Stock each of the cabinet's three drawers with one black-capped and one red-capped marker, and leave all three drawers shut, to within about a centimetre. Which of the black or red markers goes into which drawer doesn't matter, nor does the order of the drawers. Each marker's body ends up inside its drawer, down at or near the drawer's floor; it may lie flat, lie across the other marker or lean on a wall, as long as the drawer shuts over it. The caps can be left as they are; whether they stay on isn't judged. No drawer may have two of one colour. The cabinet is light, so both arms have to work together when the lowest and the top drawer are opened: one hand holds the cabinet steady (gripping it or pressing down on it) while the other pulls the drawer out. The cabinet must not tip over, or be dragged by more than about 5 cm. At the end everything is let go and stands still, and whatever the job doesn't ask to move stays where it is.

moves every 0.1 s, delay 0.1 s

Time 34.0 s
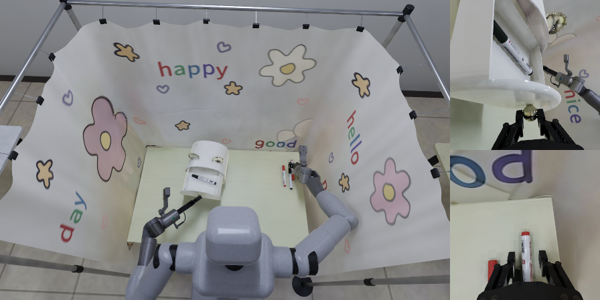C561 R609845416505576564600500493033e619750307 L470808348571529565542409494020e417776228

R500518500
R500515498
R500512499
R500507499
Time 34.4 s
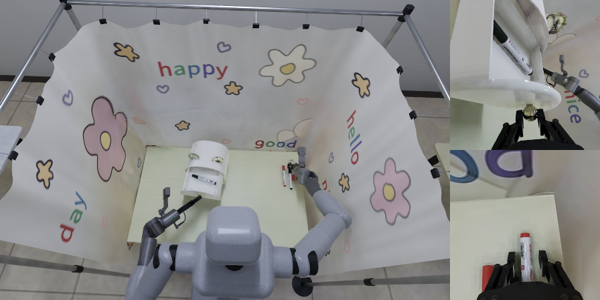C561 R609851417505576564600500492033e615754309 L470808348571529565542409494020e417776228

R499503499
hold
hold
hold
R500501500500500500473
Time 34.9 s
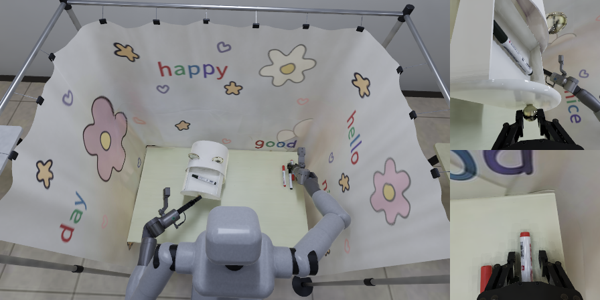C561 R609852417505576564600500492033e615754309 L470808348571529565542409494020e417776228

R500501500500500500473
R500501500499500500484
R500500500499500500493
R500500499500500500493
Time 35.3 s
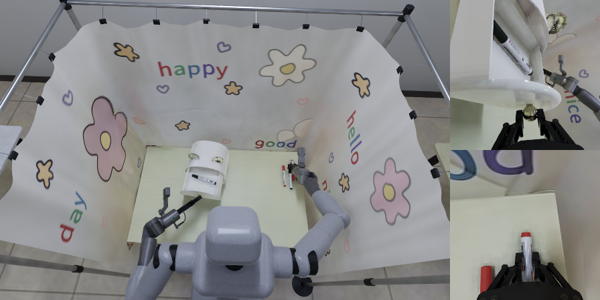C561 R609852417505577564600499492014e615754309 L470808348571529565542409494020e417776228

R500500499500500501493
R498489496
R496477494500499500490
R483464491501495500490
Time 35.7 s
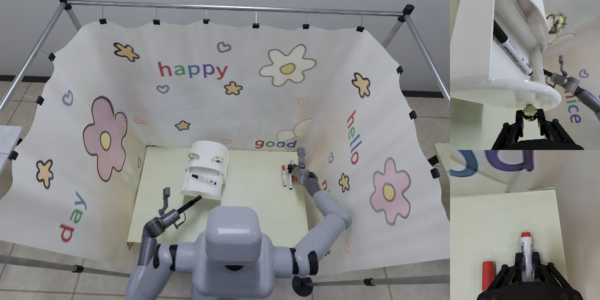C561 R608850415505577563600500493014e617753308 L470808348571529565542409494020e417776228

R471459485500492501490
R459459480500488502490
R452459477501486502490
R448461475501485501490
